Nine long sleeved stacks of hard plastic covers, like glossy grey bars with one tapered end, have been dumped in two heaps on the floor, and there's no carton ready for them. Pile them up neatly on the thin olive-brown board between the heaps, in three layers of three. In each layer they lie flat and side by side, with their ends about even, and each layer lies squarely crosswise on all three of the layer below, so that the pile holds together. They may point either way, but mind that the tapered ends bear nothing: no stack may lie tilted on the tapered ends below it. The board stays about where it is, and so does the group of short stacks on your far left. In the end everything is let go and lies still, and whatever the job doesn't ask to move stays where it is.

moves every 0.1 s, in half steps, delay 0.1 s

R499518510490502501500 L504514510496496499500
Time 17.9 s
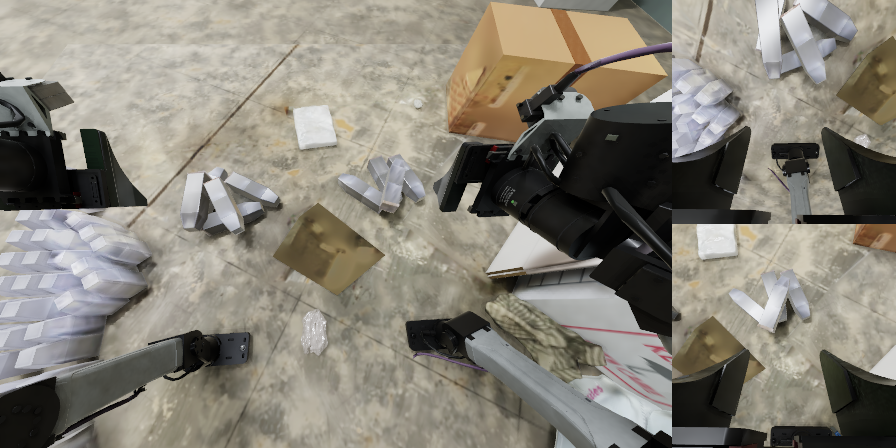C569 R560580300495555584600501505087 L408582291499587549600500503087

R494534520480504503500 L507528521493490496500
R489554534469506506500 L513548532484484493500
R490558538462510510500 L516562544482480490500
R489556542459512513500 L519572549477476489500
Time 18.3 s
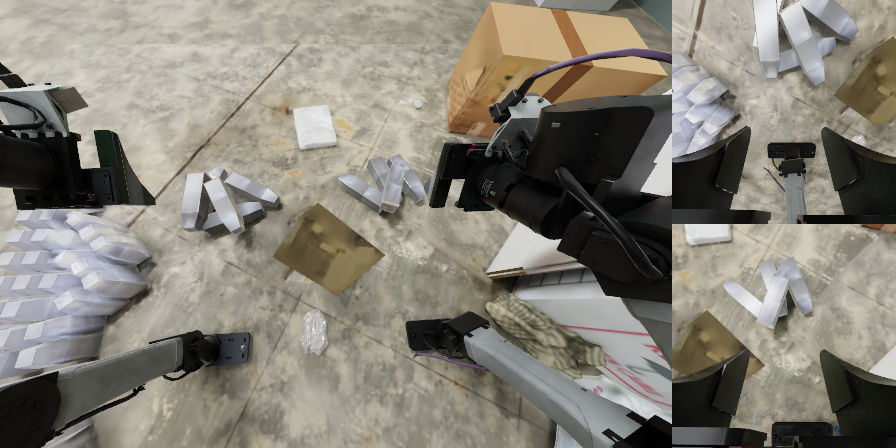C569 R559586303496562578600500504087 L409584293499589546600498505087

R488550544459514513500 L520574551476470490500
R489534528470512510500 L516554538482476493500
R490538524468514510500 L517556537482474493500
R492540523465514510500 L517560537480472494500
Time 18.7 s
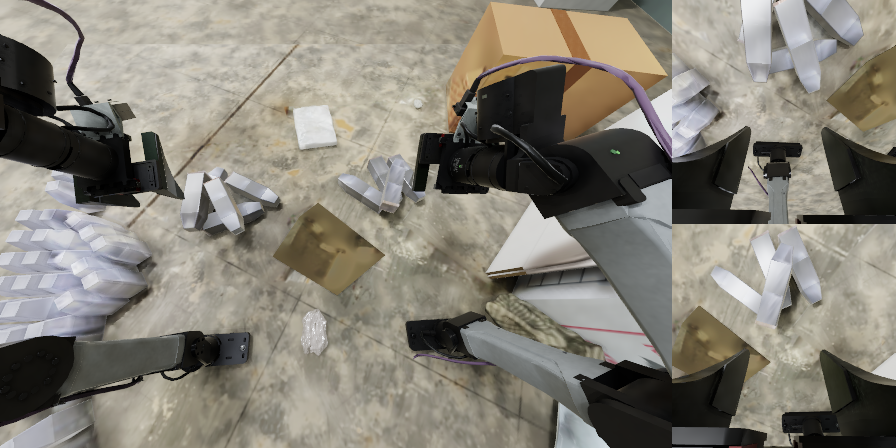C569 R557598312498579562600504498087 L412596300501595532598494517087

R494532525470514510500 L517556534482474496500
R494546525465516507500 L520564537479472496500
R493550521460516506500 L520564539476470496500
R494536520466516506500 L517552534480474497500
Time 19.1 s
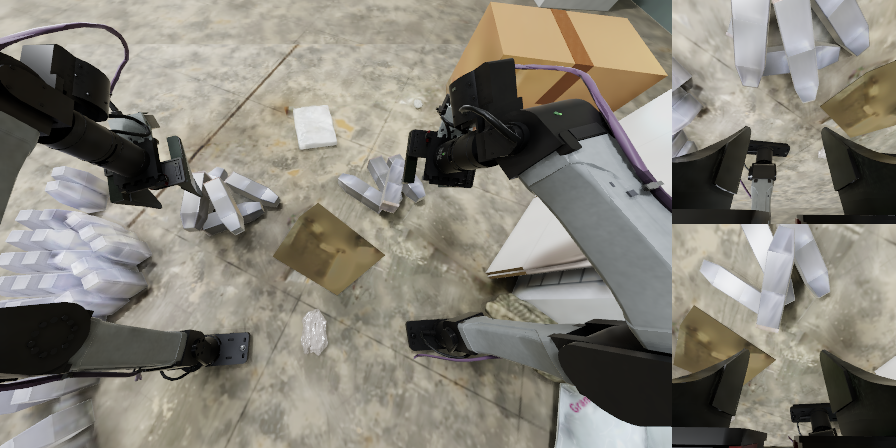C569 R555605318500587549599505491087 L415606305500598521595493529087

R494546520462518504500 L519556538479472499495
R496552518455520503500 L521556535477470497495
R497540514463516503500 L519540530482476499500
R500548508459516502500 L517542525480478500500
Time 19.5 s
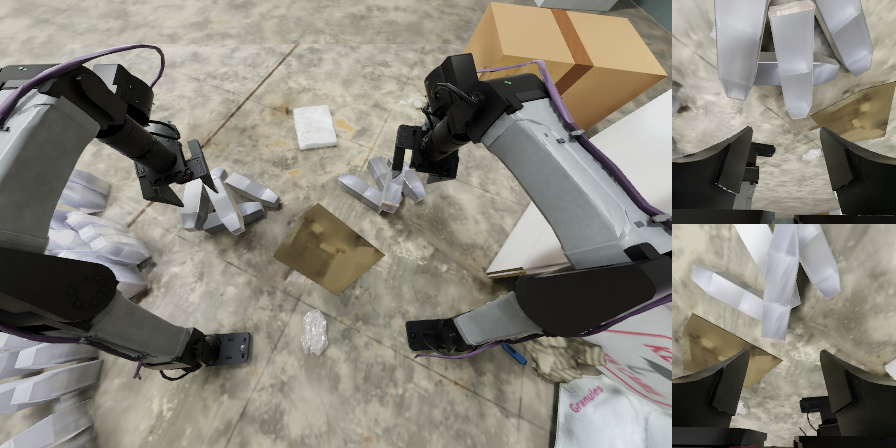C569 R552612326501594535599505484087 L418616312500599511591495541083

R501542499458516500500 L516536518482480502500
R500534506462518502500 L516532515482480502500
R501532501467516502500 L513524499482486502500
R504526490472514500500 L508512489484490501500
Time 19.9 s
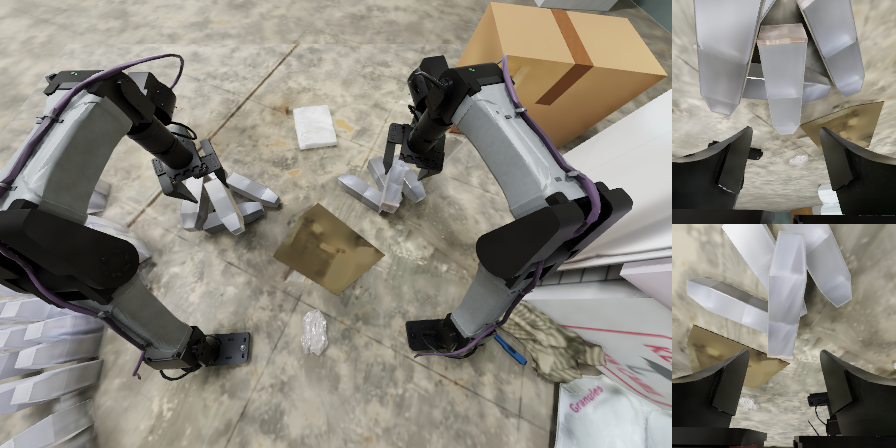C569 R551619332502598522597503478087 L420623319500600507587496550083

R504516490477510500500 L506500480487494501500
R504510493483510500500 L504496482490496501500
R506512491483508500500 L504496482490498501500
R507514490483508500500 L504496482490498501500
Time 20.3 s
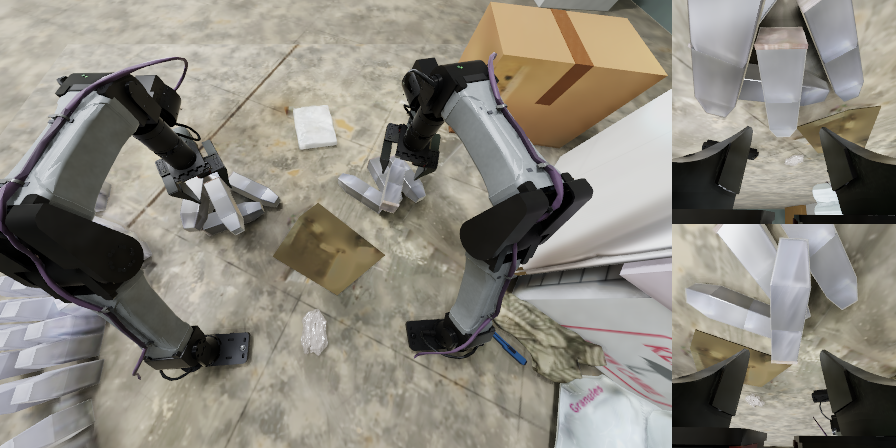C569 R550621334502598517597503475087 L420624319500600505585497552083

R507516493483508500500 L503498483490500501500
R507516493483508500500 L501500487492500500500
R508514489484508499500 L501504490493500501500
R510512482484508499500 L500506494
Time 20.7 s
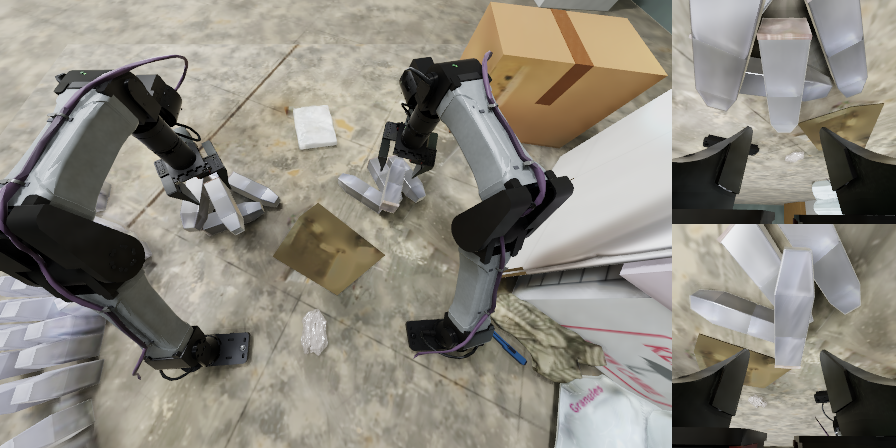C569 R549623337501599516596503474087 L421623317500600502585499553083

R511508477484506499500
R510508479486506500500
R510508482487506499500
R510508482487506499500
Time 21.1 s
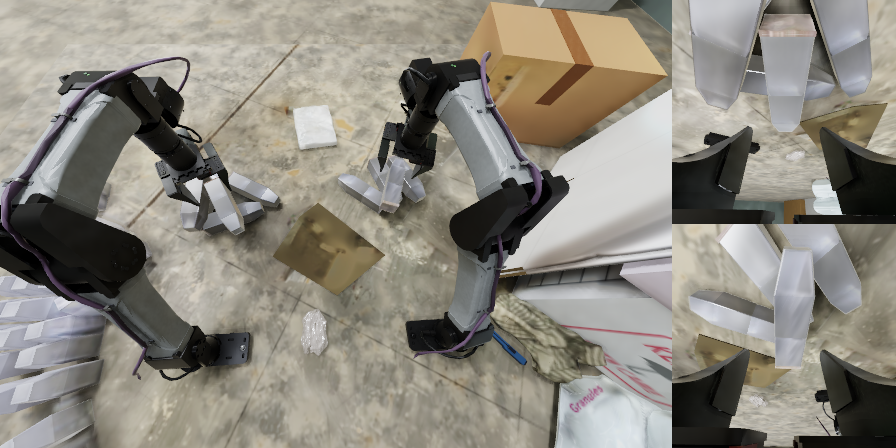C569 R549623337501599515596503473087 L421623317499600501585500553083

R508506483487504499500
R506504486492502500500
R503502489
R501500493
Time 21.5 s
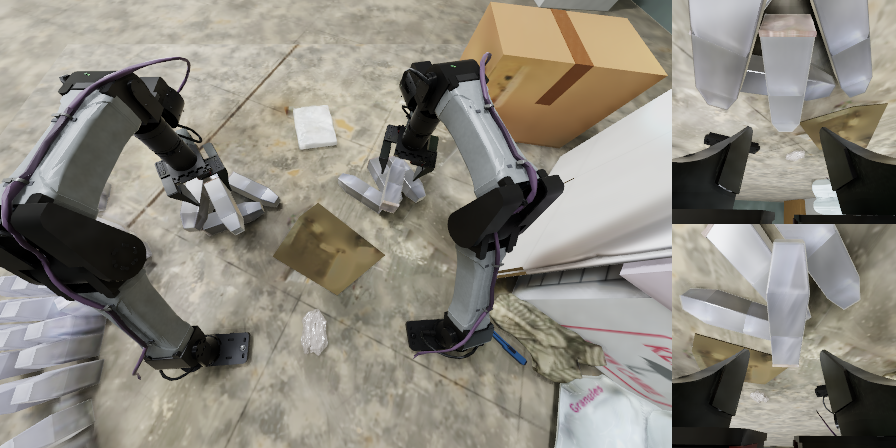C569 R550624335502599511596501471087 L421623317499600501585500553083

R500500494
R501500496
hold
hold
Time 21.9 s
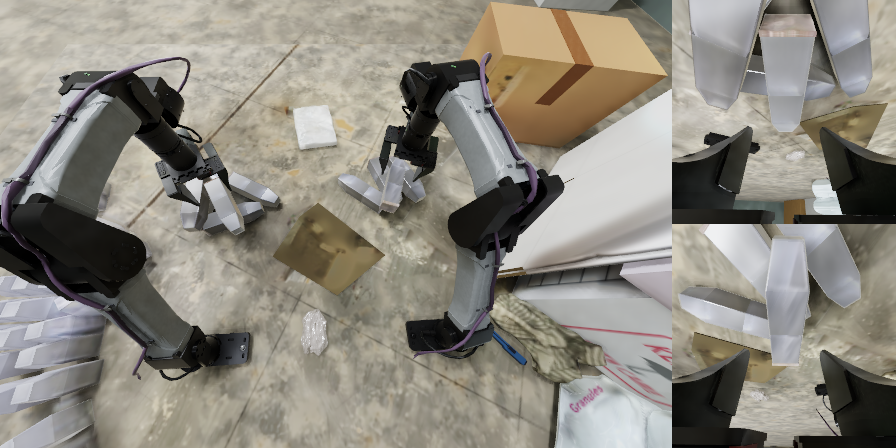C569 R550624335502599510596501471087 L421623317499600501585500553083

hold
hold
R500496500
R499496501
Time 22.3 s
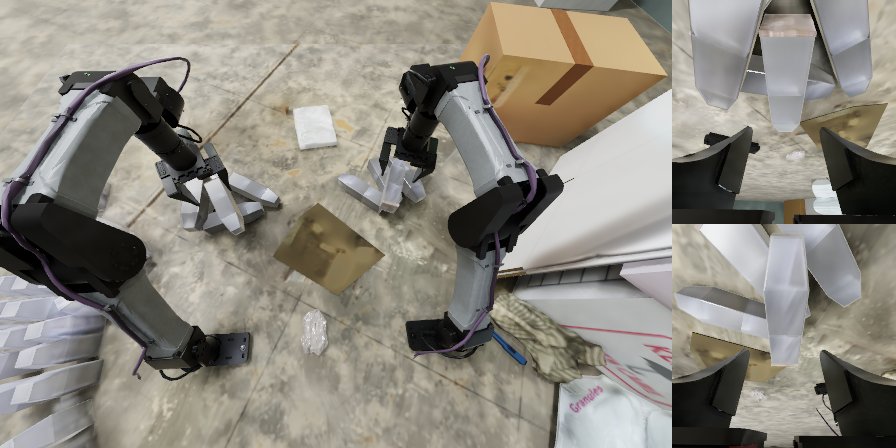C569 R550625334502600509596500471087 L421623317499600501585500553083

R500494503
R500490506
R499492504
R499492504 L500512508503500500500
R499492504 L500526514506500500500
R499492504 L501538516
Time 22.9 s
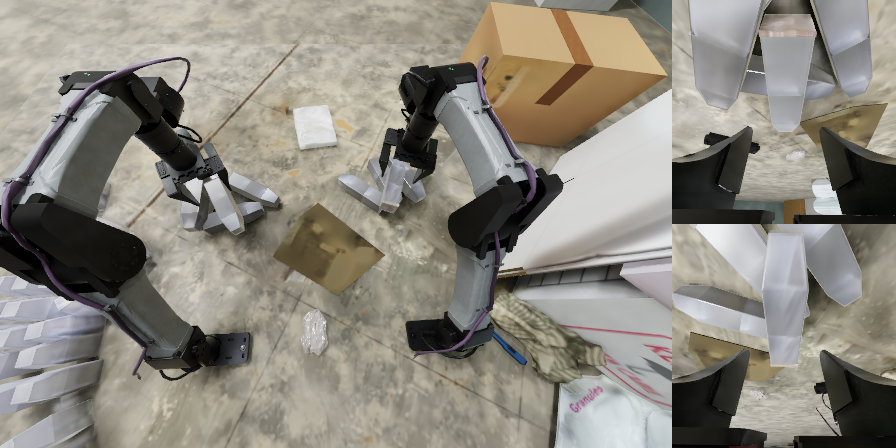C569 R550625334502600508596500471087 L421624317499600501585500553083

R499492504 L501544516
R499492504 L501540516507502499500
R499492504 L501538516507502499500
R499492504 L501538513507502499500
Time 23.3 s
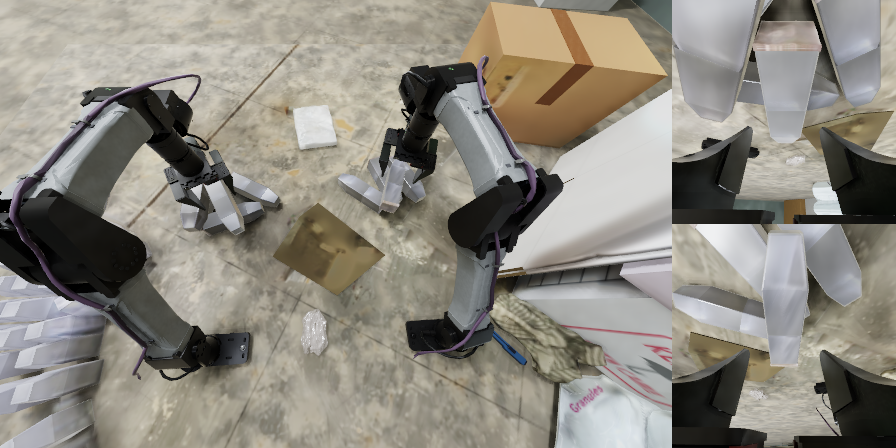C569 R550625334502600508596500471087 L421630317499600499585501553083

R499494504 L501536513507502499500
R499496504 L501532510506500500500
R499498504 L500526508506500500500
R499498504 L501516507
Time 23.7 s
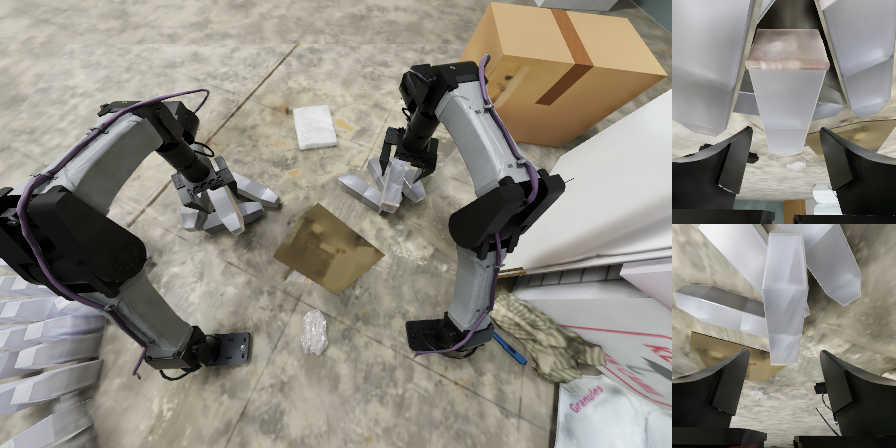C569 R550624334502600508596500471087 L421636317499600499585501553083

R499498504 L501508504
R499498504 L501502504504502499460
L501498501501502499460
L501482496500502500469
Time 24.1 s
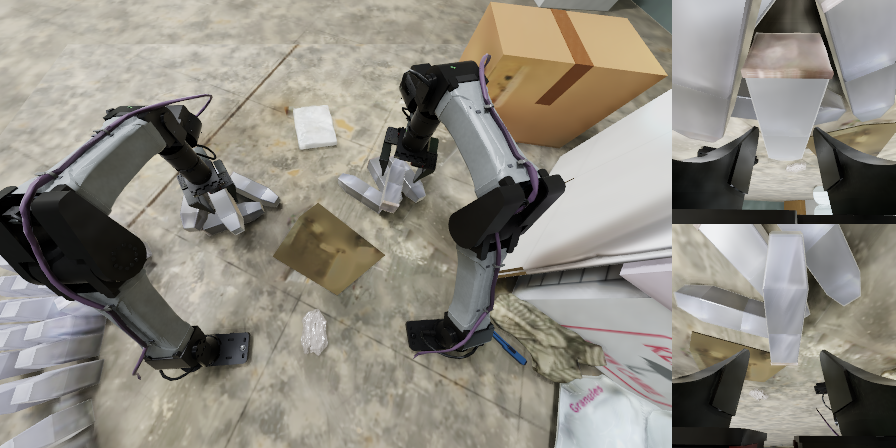C569 R550624334502600509596501471087 L421638317499600499585501553058

L501466490499500499488
L503444494500500500488
L506424497501500499488
L534432494504496499490
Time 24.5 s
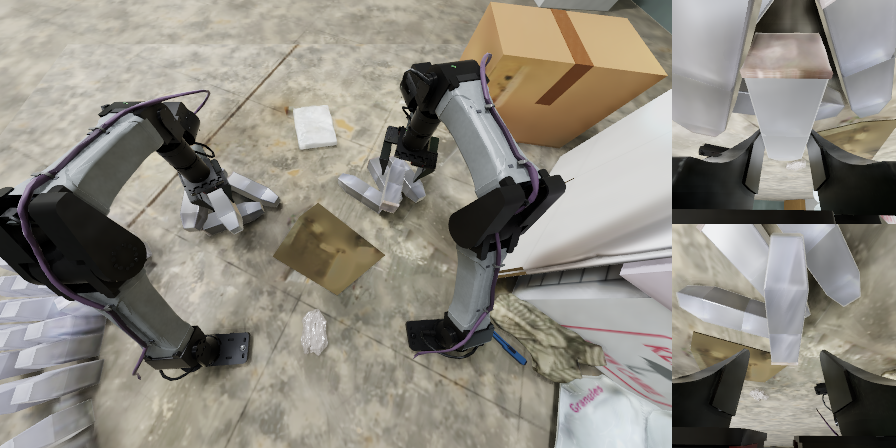C569 R550624334502600509596501471087 L421634317499600500585501552049

L564454481504492499490
L585478466501490499490
L592484458503486497490
L582478466510484499490
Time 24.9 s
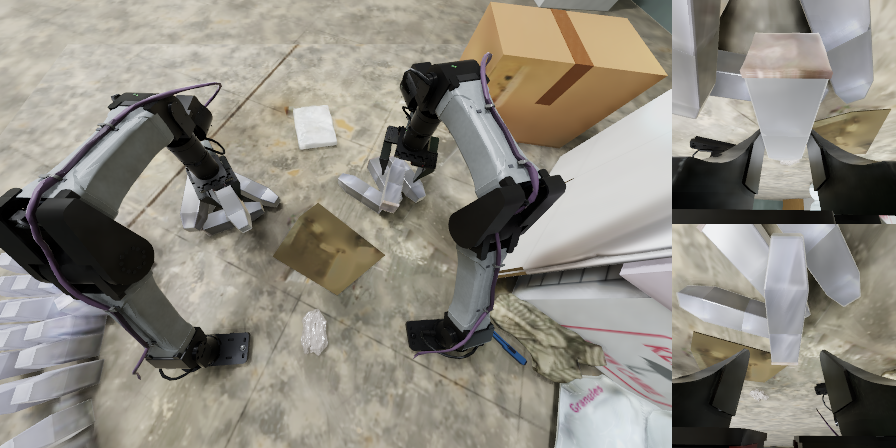C569 R550624334502600510596501471087 L431632315499600497585503553049

L576474477516482499490
L576474483517480497490
L581480481516480496490
L557478488514484497490
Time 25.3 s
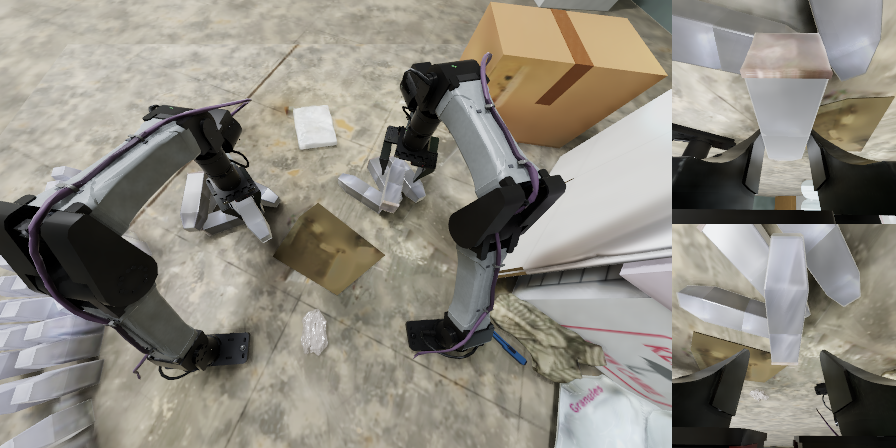C569 R550624334502600510596501471087 L444633308498600496582504557049

L558480487514484497490
L564478487516484496490
L575480478514482494490
L561476484514486494490
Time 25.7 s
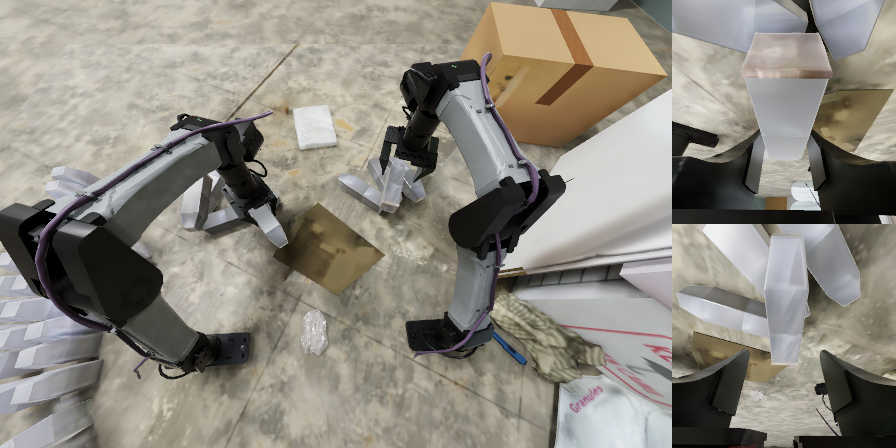C569 R550624334502600510596501471087 L454635304497600496579505561049

L561478487514486494490
L565480486513484493490
L576482480511482494490
L561478484511486494490
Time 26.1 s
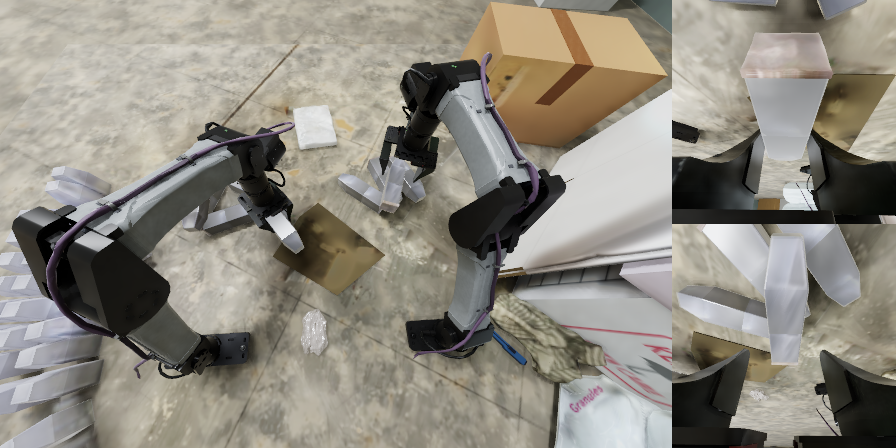C569 R550624334502600510596501471087 L463637301496600496577505564049

L562480483510486493490
L564484481510482493490
L576490477508482494490
L559488483508486494490
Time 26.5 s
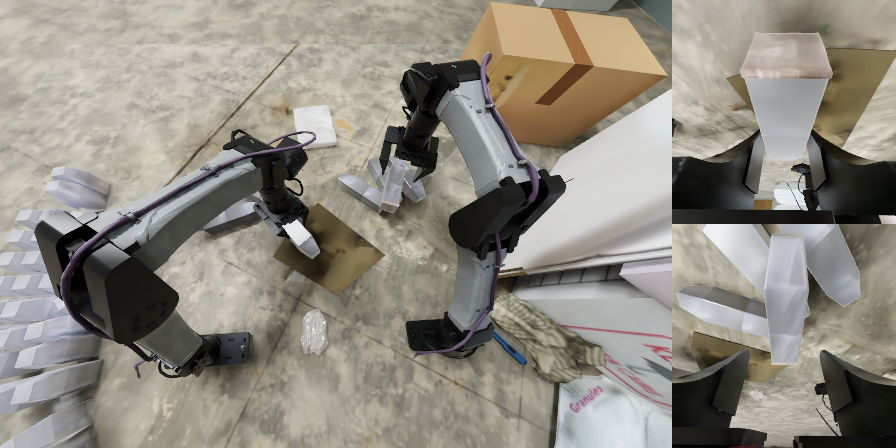C569 R550624334502600510596501471087 L475637296496600497574505568049

L559490486507486493490
L555494493507484493490
L555496495507484493490
L555498495507488493490
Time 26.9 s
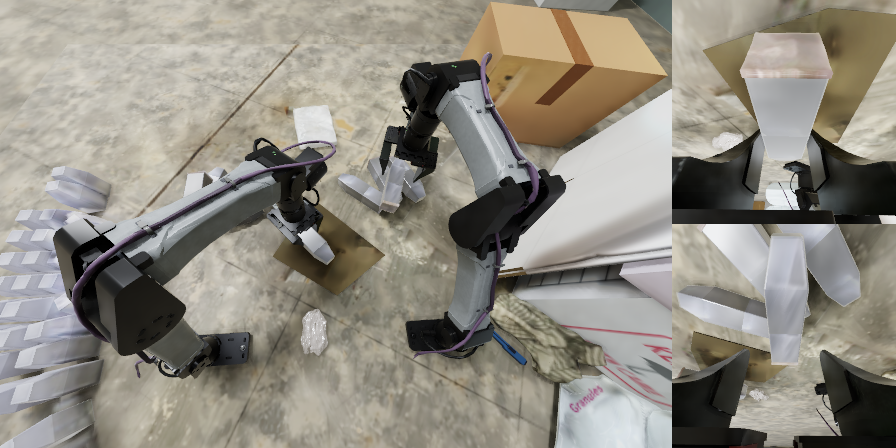C569 R550624334502600510596501471087 L483638292496600498571504570049

L544496501506492494490
L534498505506492494490
L528500511507492493490
L527500510507492493490
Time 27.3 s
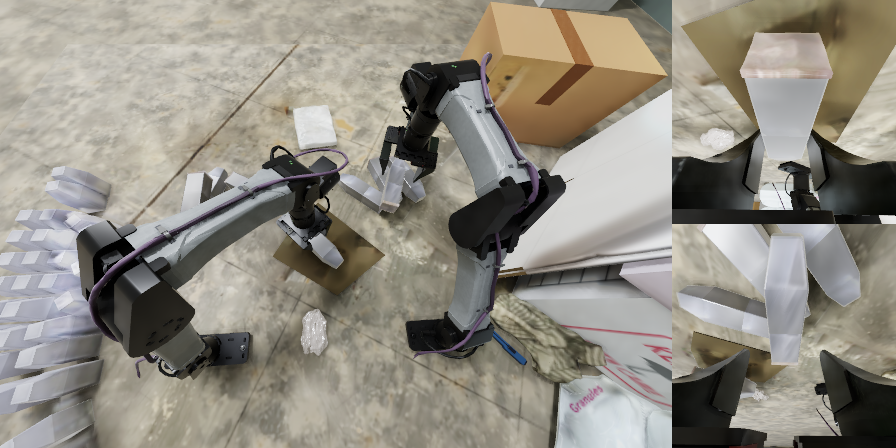C569 R550624334502600510596501471087 L489640289496600498569504573049

L525502506504494493490
L521506504503494494490
L520508503503496494490
L521508501503496494490
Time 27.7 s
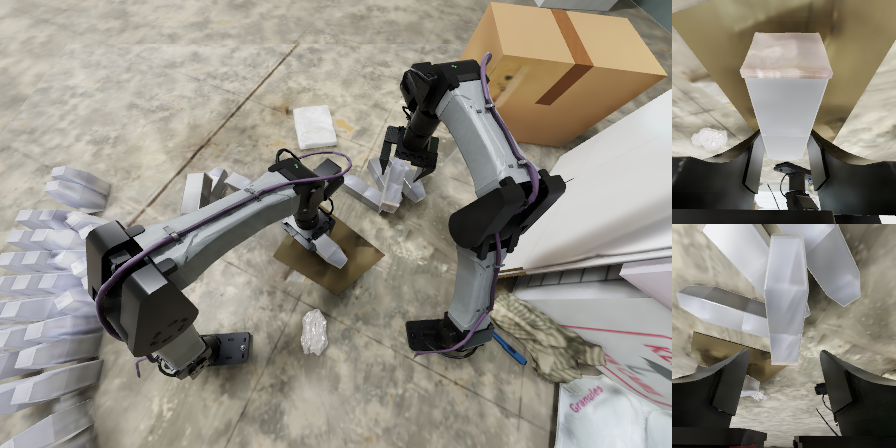C569 R550624334502600510596501471087 L492641289497600499567503574049

L520506500503496494490
L514506500
L508504500
L504502501
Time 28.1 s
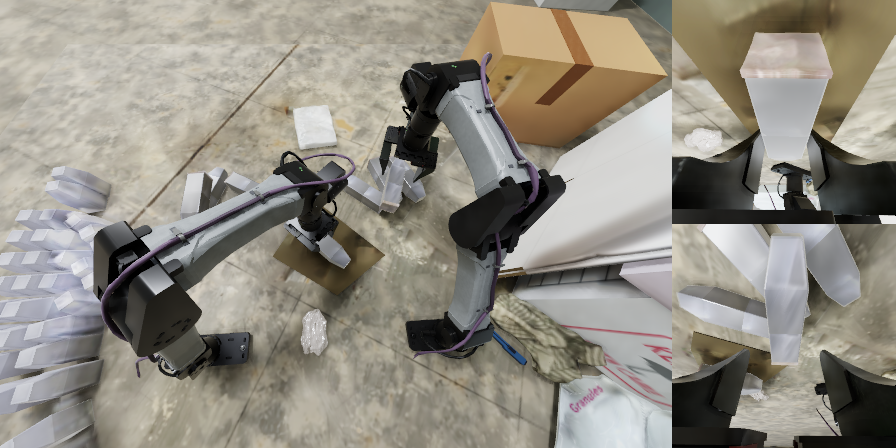C569 R550624334502600510596501471087 L494642289497600500566502575049

L504502501
L504500501
L504500501
L504498501
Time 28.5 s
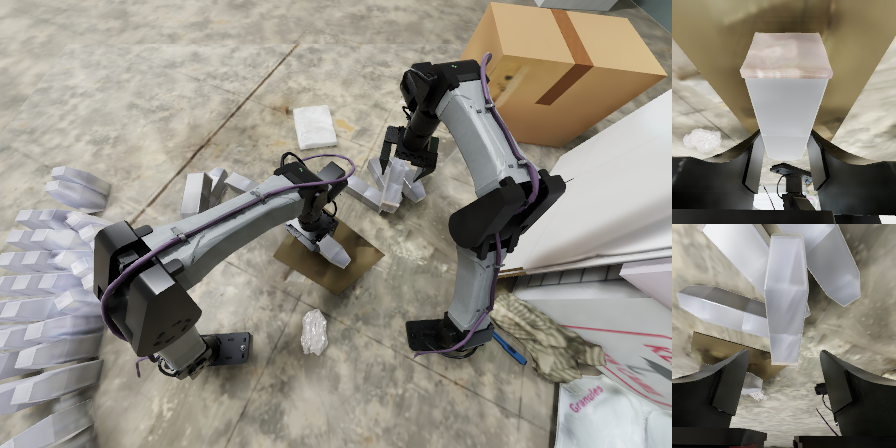C569 R550624334502600510596501471087 L494642289497600500566502575049

L504498501
L503496500
hold
L500496500
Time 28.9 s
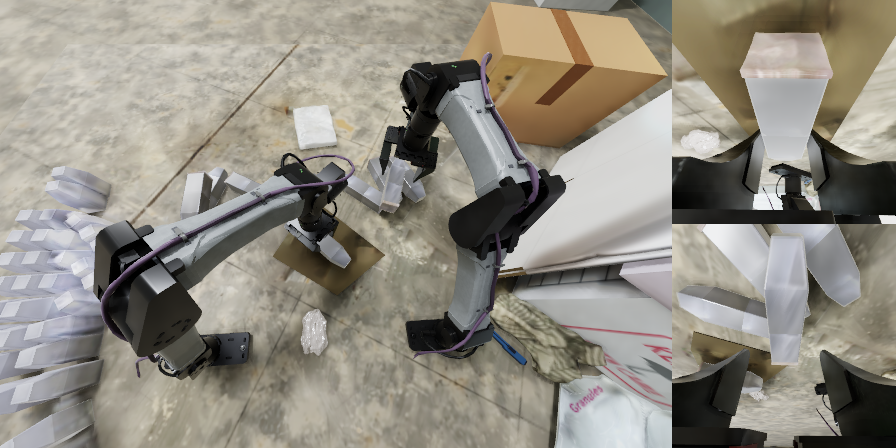C569 R550624334502600510596501471087 L494643290498600501566501575049

L500494500
L500494500
R500512506 L503504500
R501522510503502500500 L507514501497500497490
R501534510 L507520501
R503542506499502499500 L506526500
R503536503 L503530497
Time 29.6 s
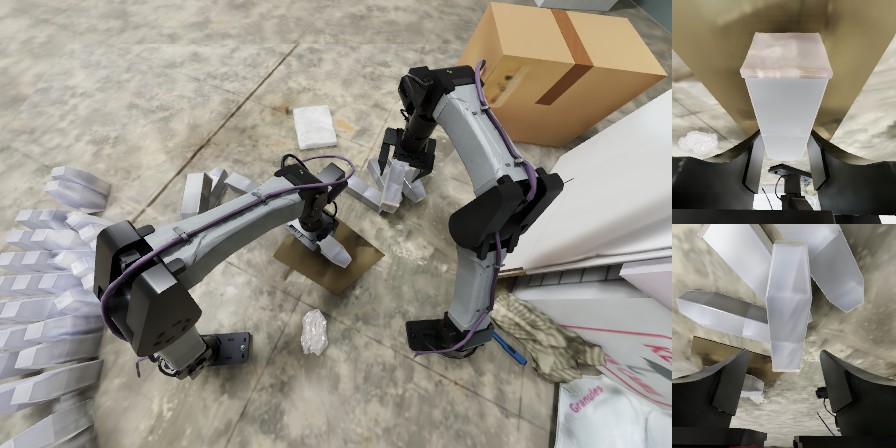C569 R550627335502600510596501471087 L495643290499600501566500575049

R503532503500502500500 L501530496
R504534499 L501524499
R504530499 L501518499494500500490
R504526496 L501514499494500500504
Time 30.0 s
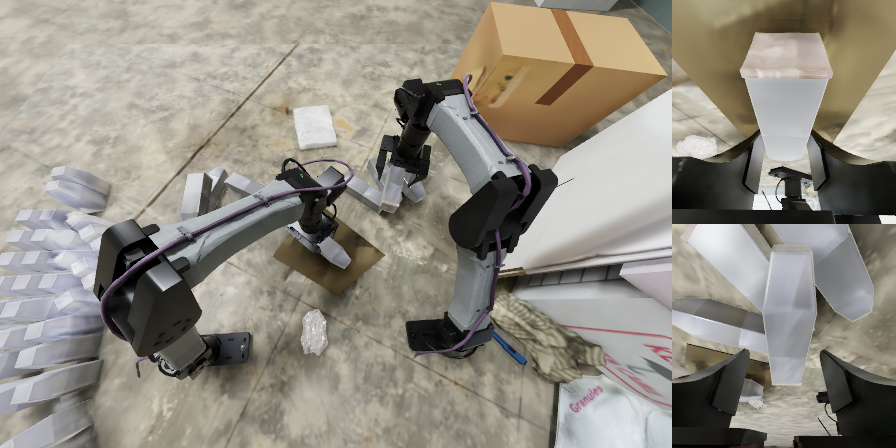C569 R550633336502600509596500471087 L494646289499600501566500575049

R506518494500502500500 L503514497
R506504494501502501487 L503512497496500501514
R506494494501502501487 L503510497496500501507
R506492491500502500473 L499508496
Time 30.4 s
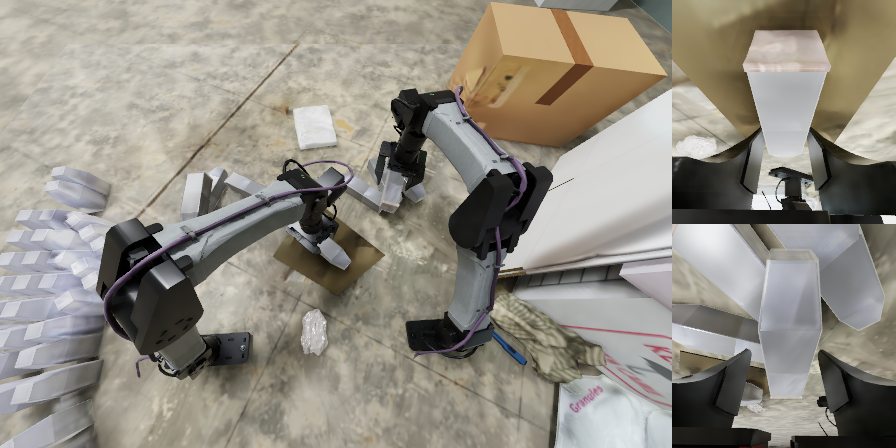C569 R550638335502600507596500471079 L494647289499600500566501575055

R507490490500502500480 L496506496496500501500
R507490490500502500469 L494484494494500503500
R507490490500502500479 L493466490496500504500
R507488490500502500488 L486444494496502504500
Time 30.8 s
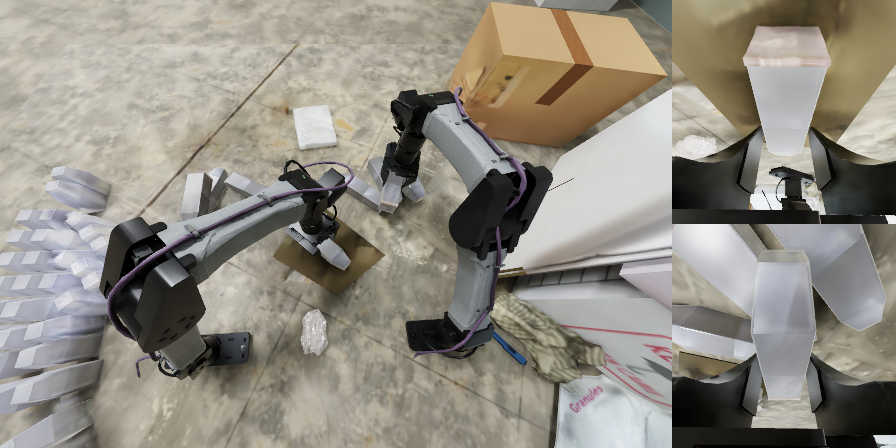C569 R550639335502600507596500471048 L495647289499600499566502575056

R507488487499502499488 L479428499497504503500
R507476487497502500488 L451434510500510503500
R507464484496502499490 L425446519501518501500
R504462484 L425456513501518501500
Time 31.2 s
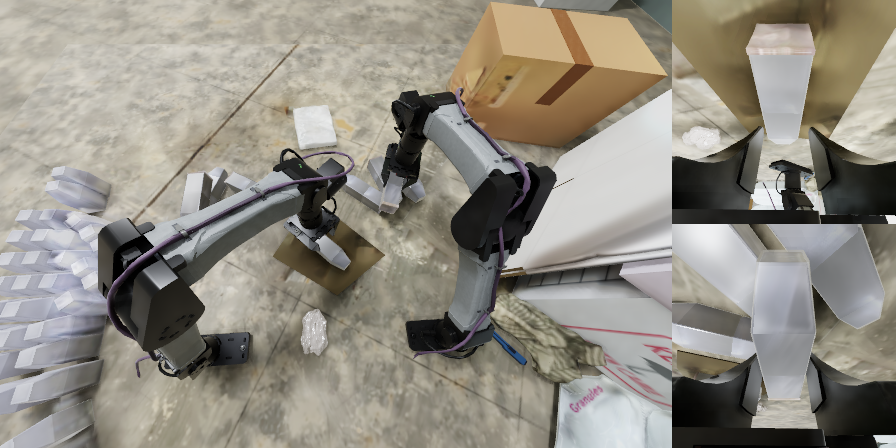C569 R550639334503600507596499471048 L494641290499600498566502575056

R504448487496500499490 L419456513503522500506
R503442489497498500490 L414460505501526501506
R501440487496496499490 L410466503500528503500
R491456480493484499490 L402468505500530503500
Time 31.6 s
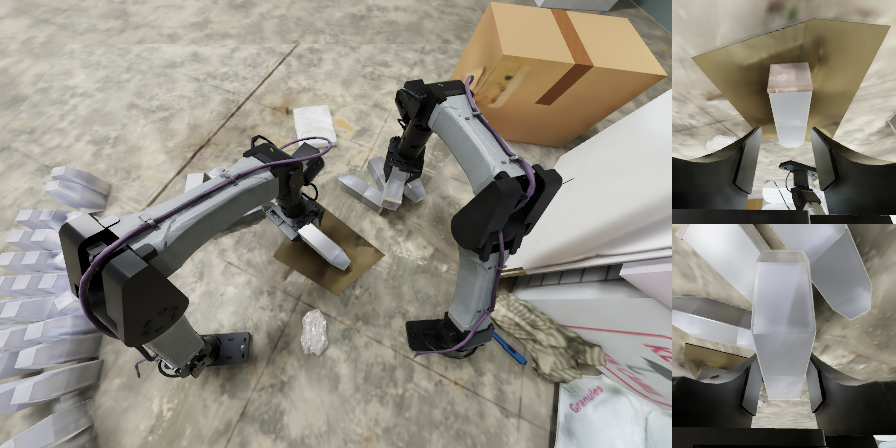C569 R550631335502600509596501471048 L482638296500600500571500570061

R480470475493476499490 L400468508500530503500
R470486470491468497490 L402468505501532504500
R462502465491464497490 L402466505501532504506
R449506461496458499490 L402466502501532504506
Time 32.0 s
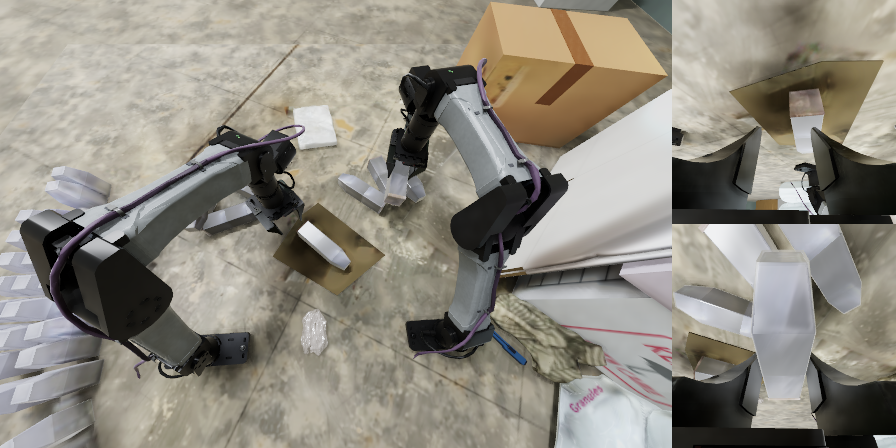C569 R550626335502599511597501476048 L470637301500600500577500564061

R445510459496458499490 L402466502501532504500
R445504462500458500490 L401466503501532504500
R445498471506458503490 L402464505501534504500
R448498471506460503490 L405462508501534504500
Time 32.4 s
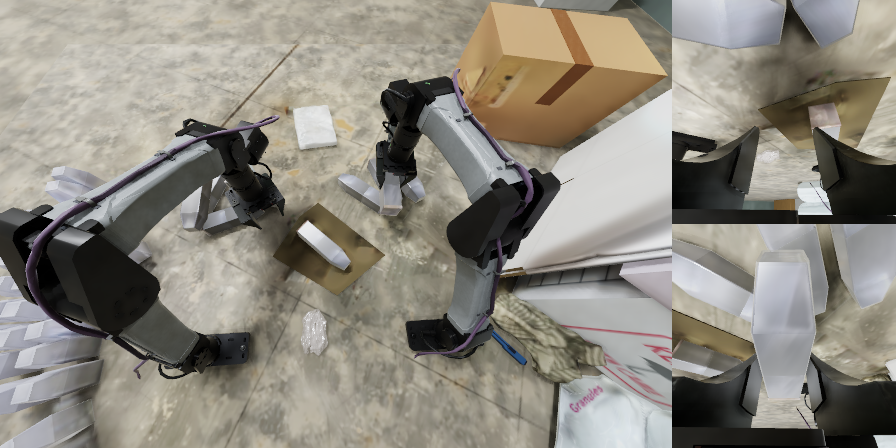C569 R543629328502600506600498496048 L454636305500600499584500555066

R448500471504460504490 L407460512504534504507
R446502472504460504490 L407460517504534504507
R446504472504460504490 L408466513501532504500
R446504469504460504490 L408470513500532506500
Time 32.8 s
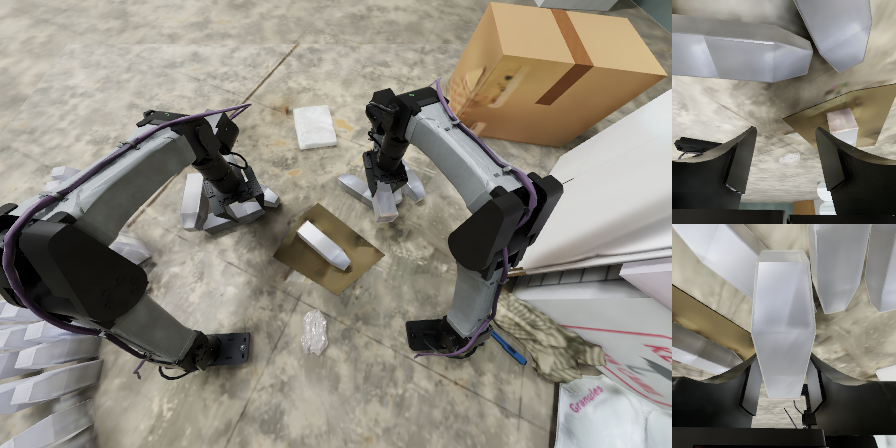C569 R538630323500600506599499511048 L442633308501600501589498546073

R445504468504458504490 L407478512496532507500
R446502469504460504490 L410486509493532507500
R445502471504460504490 L407488509493532507506
R445504468504460504490 L405486508494532506506
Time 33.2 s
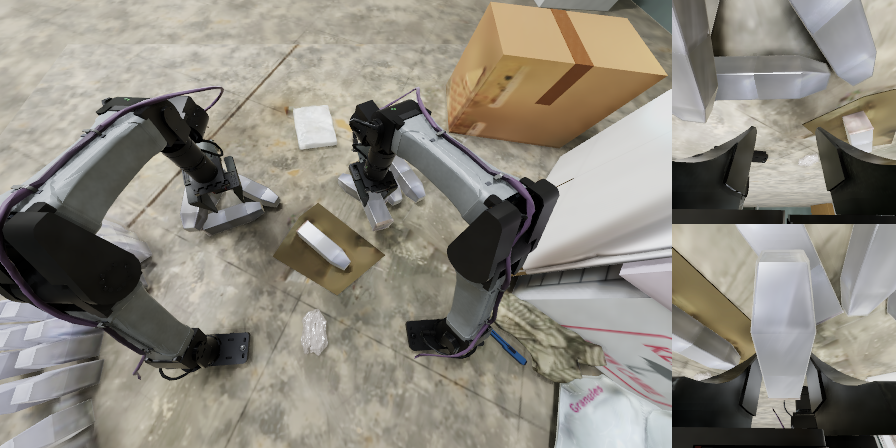C569 R531632318499600506596500528048 L429630313501600504593497536073

R447504468504460504490 L410482509494532506500
R445506465504458504490 L410482509494532506500
R440504464504454504490 L411484508493532504500
R448504471504460504490 L426488500492528506500
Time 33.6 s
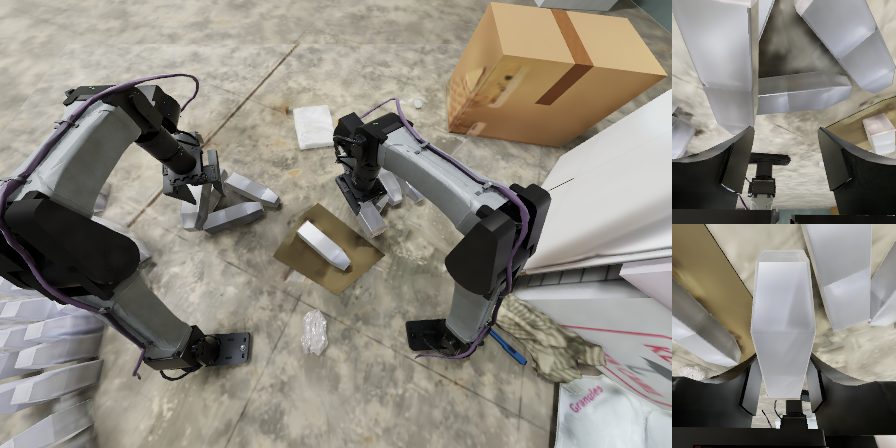C569 R524634312497600505588500547048 L413628319501600506597498524078

R446506472504460504490 L434488499492526506505
R449506475506464506490 L443488497493524504505
R452506475506466506490 L446488500494522506500
R460502480506472506490 L458492495493516504500
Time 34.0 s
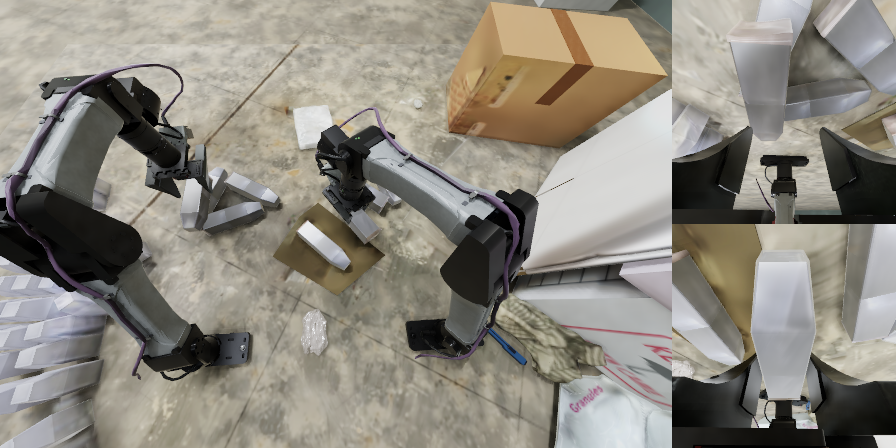C569 R517636308496600505579500561048 L404627322501600506599498515083

R470506485504476504490 L472494489493512504500
R477510489503480503490 L484496485493510504500
R483512489501484501490 L490494487493508504500
R483512489500484503490 L491494489493506504500
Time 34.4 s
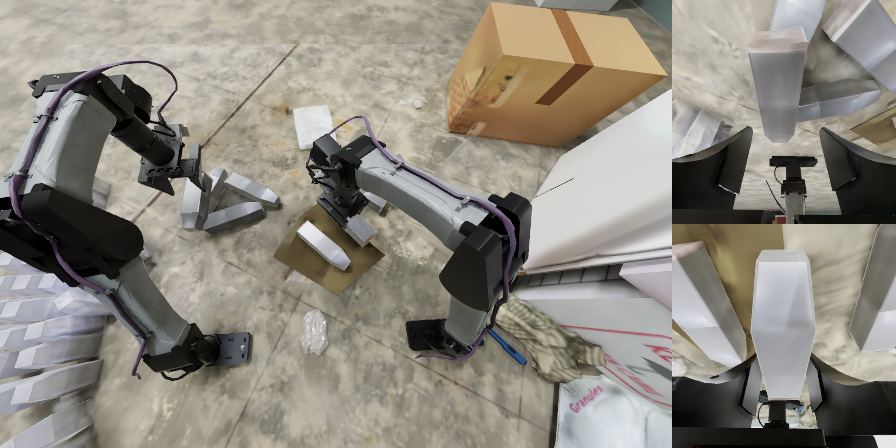C569 R514639306495600505573500568048 L400627323501600506599499511083

R482512487500486503490 L491494489496504504500
R482514487500486503490 L491496489496504504500
R480514486500486503490 L491496489496504504500
R482510487501486501490 L491496489496504504500
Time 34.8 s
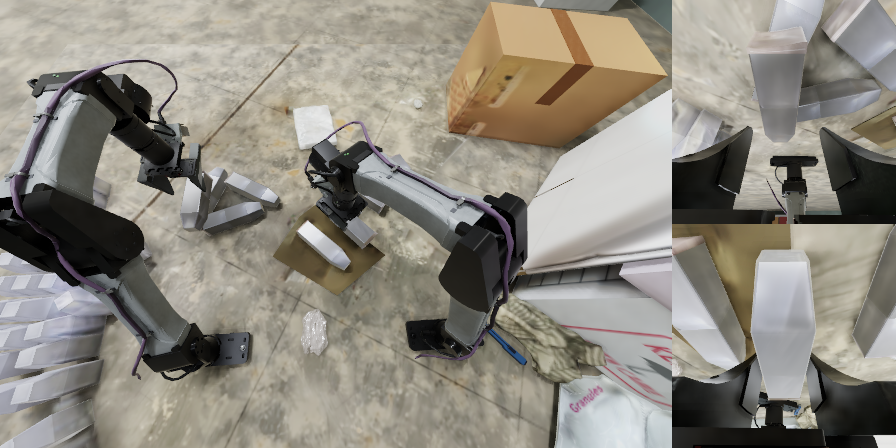C569 R514641305495600505571500571048 L400627323501600506599499510083

R483504489501488501490 L491498489496502504500
R484500493501490501490 L493498490
R486498494501492501490 L494498492
R489498494500492503490 L496498493
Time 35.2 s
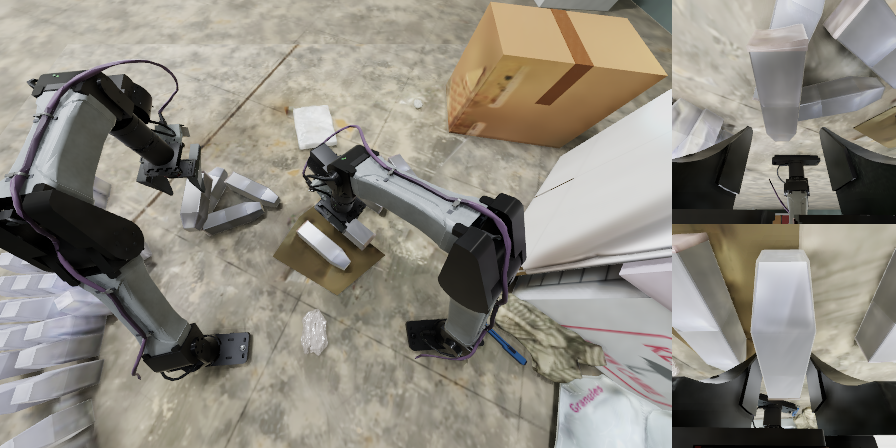C569 R513642304495600505569500572048 L400627323500600505600499509083

R489498494500492503490 L497498494
R489498494501494501490
R490498496
R494498497
